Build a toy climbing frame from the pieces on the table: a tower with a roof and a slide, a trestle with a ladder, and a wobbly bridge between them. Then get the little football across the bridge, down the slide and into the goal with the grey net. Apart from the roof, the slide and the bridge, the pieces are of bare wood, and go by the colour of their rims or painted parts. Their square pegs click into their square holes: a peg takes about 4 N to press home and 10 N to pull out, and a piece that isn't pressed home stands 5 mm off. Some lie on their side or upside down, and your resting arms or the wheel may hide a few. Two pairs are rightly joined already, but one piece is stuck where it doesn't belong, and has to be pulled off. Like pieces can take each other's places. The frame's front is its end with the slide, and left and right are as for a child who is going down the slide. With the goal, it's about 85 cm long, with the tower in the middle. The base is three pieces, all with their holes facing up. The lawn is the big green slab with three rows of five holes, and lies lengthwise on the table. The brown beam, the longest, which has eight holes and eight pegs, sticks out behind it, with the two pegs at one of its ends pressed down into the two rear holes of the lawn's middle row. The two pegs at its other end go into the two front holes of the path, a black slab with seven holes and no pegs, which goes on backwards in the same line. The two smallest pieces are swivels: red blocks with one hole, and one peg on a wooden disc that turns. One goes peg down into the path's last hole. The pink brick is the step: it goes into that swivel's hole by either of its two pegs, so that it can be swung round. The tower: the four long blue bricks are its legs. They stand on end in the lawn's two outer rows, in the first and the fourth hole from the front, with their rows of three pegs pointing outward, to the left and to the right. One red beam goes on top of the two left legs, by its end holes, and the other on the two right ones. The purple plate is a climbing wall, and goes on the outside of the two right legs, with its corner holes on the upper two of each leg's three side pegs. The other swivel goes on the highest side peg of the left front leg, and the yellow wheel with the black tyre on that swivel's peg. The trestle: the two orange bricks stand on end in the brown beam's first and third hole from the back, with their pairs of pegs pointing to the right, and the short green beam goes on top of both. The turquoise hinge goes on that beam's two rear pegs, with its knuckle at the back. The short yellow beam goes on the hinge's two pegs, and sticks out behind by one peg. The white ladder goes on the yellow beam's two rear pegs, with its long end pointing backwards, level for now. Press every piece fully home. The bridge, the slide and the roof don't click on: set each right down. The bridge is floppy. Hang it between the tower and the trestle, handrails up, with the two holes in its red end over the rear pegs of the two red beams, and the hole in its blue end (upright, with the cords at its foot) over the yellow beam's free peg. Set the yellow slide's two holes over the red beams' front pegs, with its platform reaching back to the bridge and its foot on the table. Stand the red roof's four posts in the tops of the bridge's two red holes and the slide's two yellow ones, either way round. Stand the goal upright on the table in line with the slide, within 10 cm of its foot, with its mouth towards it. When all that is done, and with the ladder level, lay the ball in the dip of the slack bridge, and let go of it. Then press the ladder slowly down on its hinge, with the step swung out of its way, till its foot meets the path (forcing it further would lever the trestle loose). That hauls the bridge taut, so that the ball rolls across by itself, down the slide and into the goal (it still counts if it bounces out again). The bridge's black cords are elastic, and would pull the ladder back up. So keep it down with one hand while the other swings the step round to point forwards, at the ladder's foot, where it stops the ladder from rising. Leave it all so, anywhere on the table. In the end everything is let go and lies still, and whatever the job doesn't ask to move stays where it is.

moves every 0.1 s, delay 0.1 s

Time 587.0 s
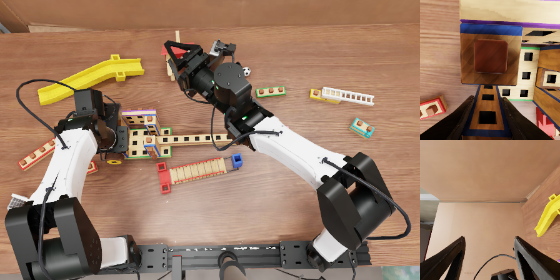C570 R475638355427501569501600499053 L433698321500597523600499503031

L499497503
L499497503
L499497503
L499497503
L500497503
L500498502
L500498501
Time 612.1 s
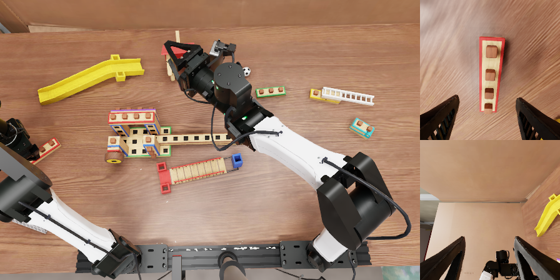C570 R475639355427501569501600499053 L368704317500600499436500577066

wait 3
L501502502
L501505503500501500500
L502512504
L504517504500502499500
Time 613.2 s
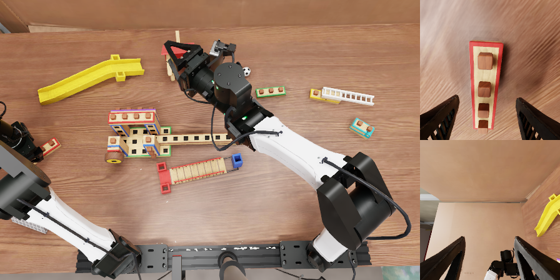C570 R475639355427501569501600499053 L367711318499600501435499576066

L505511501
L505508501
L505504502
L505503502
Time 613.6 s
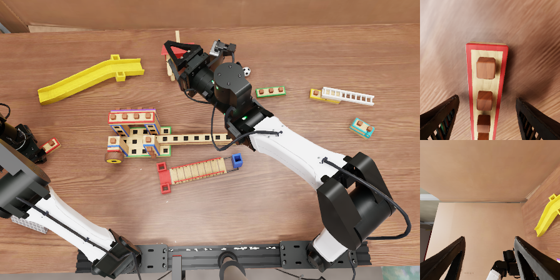C570 R475639355427501569501600499053 L367714318500600500435500576066

L505502501
L505502501
L505502501
L505502502
L503501501500502500460
L502501502500502500460
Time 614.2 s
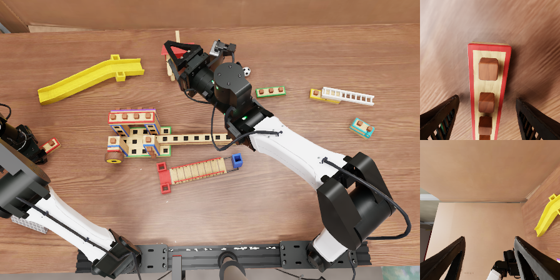C570 R475639355427501569501600499053 L368715317500600500435500576045

L502500502500502500460
L502499502500501500470
L502499502500501500470
L501500502500501500470
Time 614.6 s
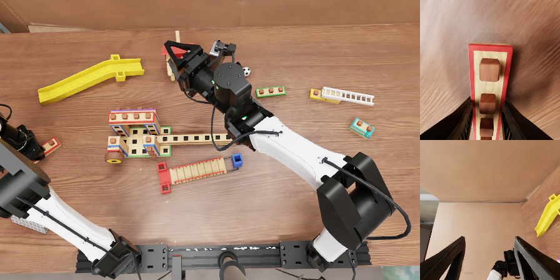C570 R475639355427501569501600499053 L368715317500600500436500577031

L501500501
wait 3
L499497501
L499494501501500501490
L499483502
L499473502
L506455504502502502490
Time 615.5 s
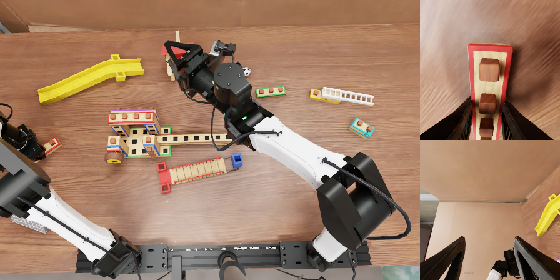C570 R475639355427501569501600499053 L369715317501600499437502577031

L509438509504504504490
L526424513507508506490
L538416518510511508490
L554420516510514507490
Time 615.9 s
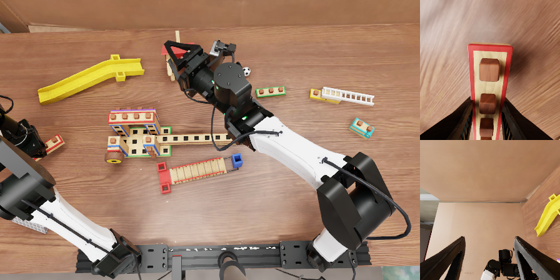C570 R475639355427501569501600499053 L378698318501600498443503582031

L566432510508516505490
L574447503507516503490
L577454499507516502490
L580459495507516502490
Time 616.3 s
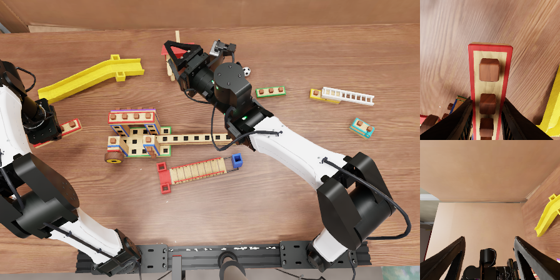C570 R475639355427501569501600499053 L403680322497600505463495593031

L581463493508516501490
L580473489508516500490
L577481487508515500490
L563495487506512499490
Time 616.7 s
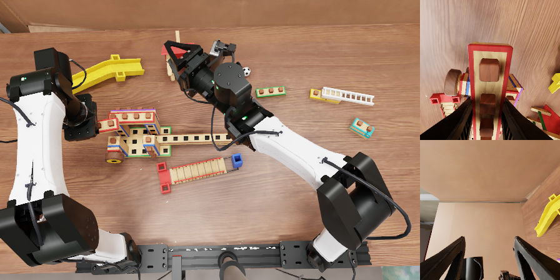C570 R475639355427501569501600499053 L428673321498599511484489598031

L550504489504509499490
L527512494500504499490
L514515497497501500490
L503511500497498500490
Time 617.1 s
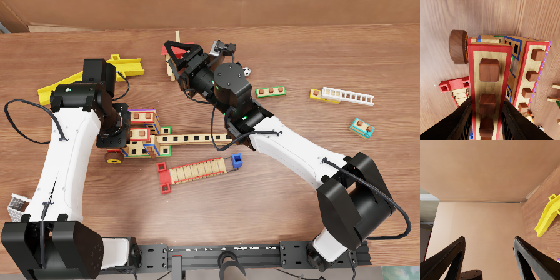C570 R475639355427501569501600499053 L444675318500599511498489599031

L501511500496498500490
L499506500498497500490
L499502500
hold
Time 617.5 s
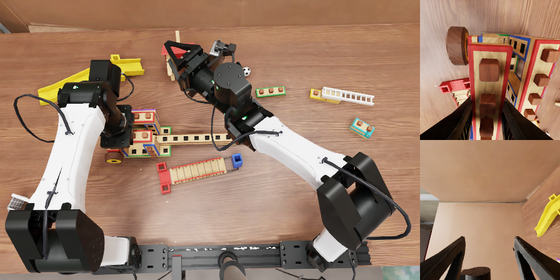C570 R475639355427501569501600499053 L445679318500600507498493600031

hold
L498501501
L498502501500499500490
L497505501498499500490
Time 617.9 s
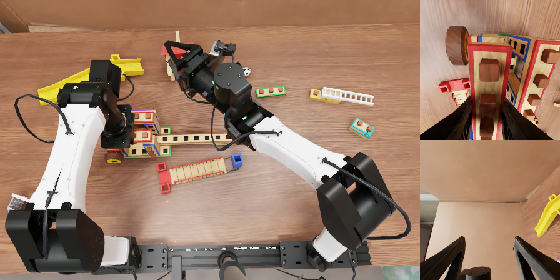C570 R475639355427501569501600499053 L445679318500600508497492600031

L496507502497499500490
L495509502497499500490
L495508503497499500490
L496506503
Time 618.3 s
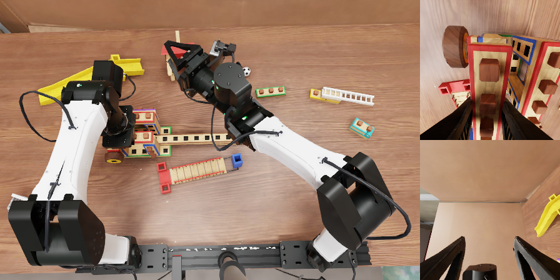C570 R475639355427501569501600499053 L445682318500600503497497600031

L496504503
L496501503
L496500502
L496500501
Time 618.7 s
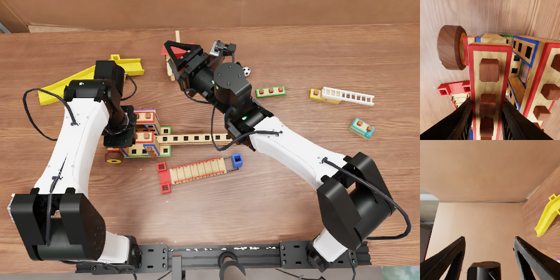C570 R475639355427501569501600499053 L445683319500600502497498600031

L496499501
L496499501
L496499501
L497500501
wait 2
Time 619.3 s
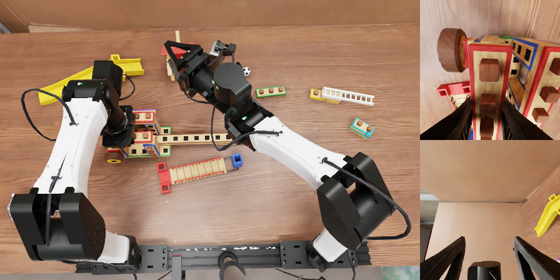C570 R475639355427501569501600499053 L444683319500600503496497600031

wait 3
L500501500
L500502500499499500490
L500504499
L500505499497499500490
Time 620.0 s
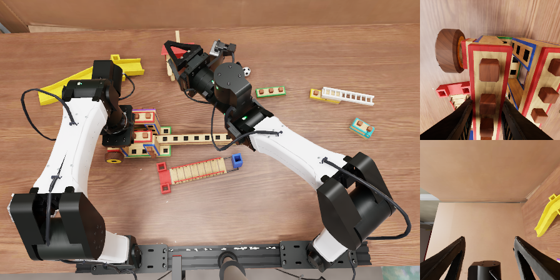C570 R475639355427501569501600499053 L444684319500600503496497600031

L500506499497499500490
L500505499
L500505499
L500505499
L500505499
L500505499
L500505499
L500505499
L500505499
L500505499
L500505499
L500501499
L500497500500500500490
L501497499
L502496499
L503496499500501500490
L504496499
L504496499
L503496499
L503496499
L503496499
L503496499
L502496500
L502496500
L502496500
L502496501
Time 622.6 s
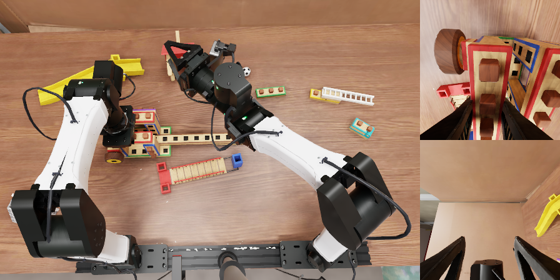C570 R475639355427501569501600499053 L444685319500600501497499600031

L501496501
L501496502
L500497502
L500497501
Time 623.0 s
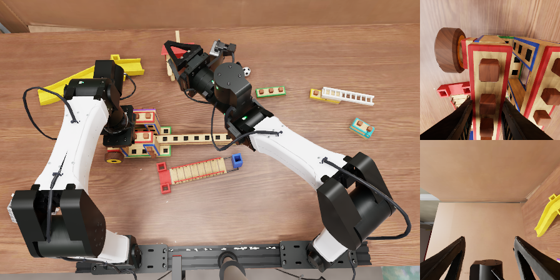C570 R475639355427501569501600499053 L444684319500600501497499600031

hold
hold
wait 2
L499499499
hold
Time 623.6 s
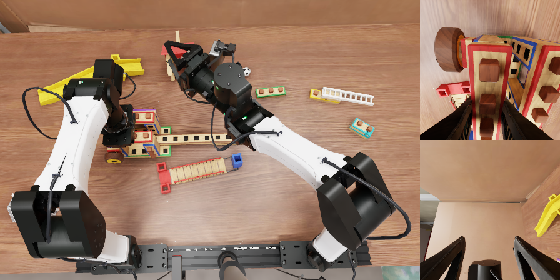C570 R475639355427501569501600499053 L444684319500600502497498600031

hold
hold
L499501499
L499501499
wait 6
L499500499
L499500498
hold
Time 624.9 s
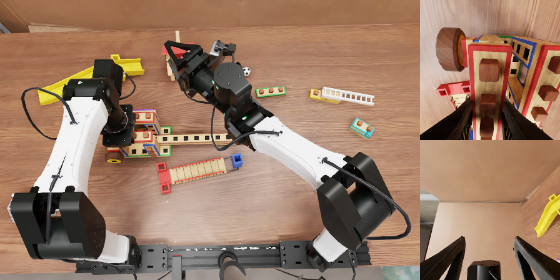C570 R475639355427501569501600499053 L444683319500600502497498600031

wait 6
L499502499
hold
L499502499
L499501499
hold
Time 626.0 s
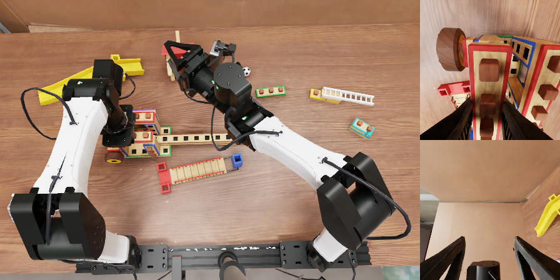C570 R475639355427501569501600499053 L444683319500600502498498600031

L499502499499500500490
L499502499
L500504500498499500490
L500506500497499500490
L500508500496499500490
L500510500496499500490
L500511501496499500490
L500510501496499500490
L500509501496499500490
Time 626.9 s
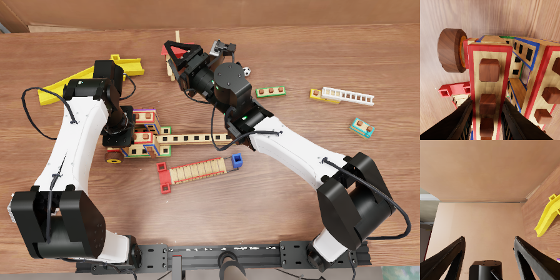C570 R475639355427501569501600499053 L444684318500600501498499600031

L500508501497499500490
L500507501
L500506501
L500506501
L500506501
L500506501
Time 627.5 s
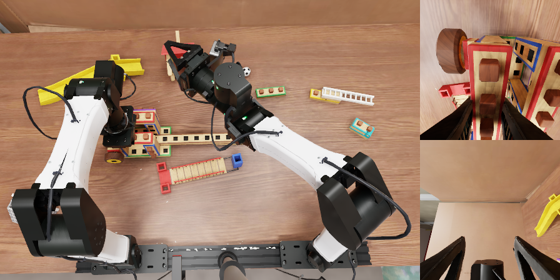C570 R475639355427501569501600499053 L444685318500600500498500600031

L500506500
L500502500
L499500500
L499500500
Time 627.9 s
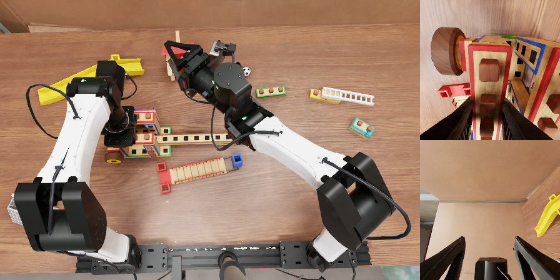C570 R475639355427501569501600499053 L444686319501600498497502600031

L499504499
L500508499499500500490
L500512494496500500490
L500515491494500500490
L500520487493500500490
L500524484492500500490
L500525481490500500490
L500529477488500501490
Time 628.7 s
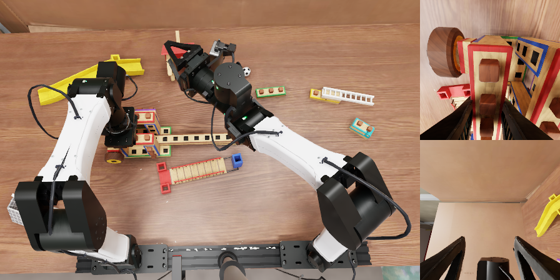C570 R475639355427501569501600499053 L444687319501600498497502600031

L501532475487500501490
L501534472486500501490
L501531474486501501490
L501531474486501501490
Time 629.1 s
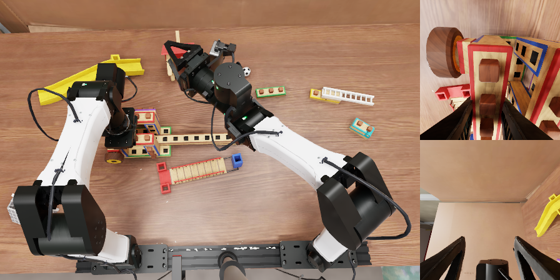C570 R475639355427501569501600499053 L444687319501600500497500600031

L501531475486500501490
L501531474485500501490
L501521482490500501490
L501512490495500501490
L500505496498500501490
L500501501500500501490
L501500499
L501498499
L501498500
L501498500
L501498500
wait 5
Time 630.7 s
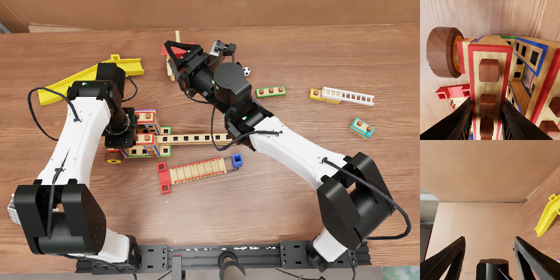C570 R475639355427501569501600499053 L444687319501600500497500600031

hold
hold
hold
hold
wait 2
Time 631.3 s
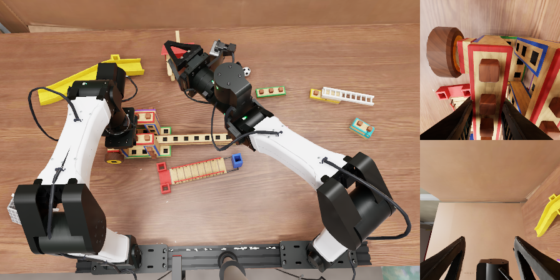C570 R475639355427501569501600499053 L444687319501600499496501600031

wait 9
L499500500
L499501501
L498502501
L498502501
L498502501
L498502501
L498502501
L498502501
L498502500
L498502499
L499502499500500500524
L499502499500500500524
L500502498500500499519
L503502498
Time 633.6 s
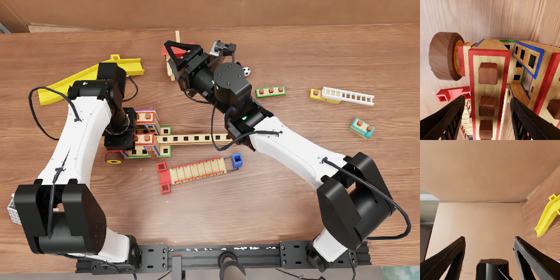C570 R475639355427501569501600499053 L443687318498600499497501600053

L504501499500500497500
L504499500500500497500
R510502500500503495500 L504497501501499497500
R520504500499507490500 L503496501502499497500
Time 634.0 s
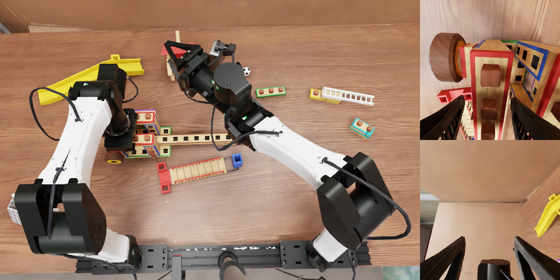C570 R475639355427502569501600499053 L443688318498600498497501600054

R545506498501514478505 L502489500503499498500
R566501496504519469505 L502482500503499499500
R582500493506519459506 L502474500502500499500
R587504492507518453500 L502467502
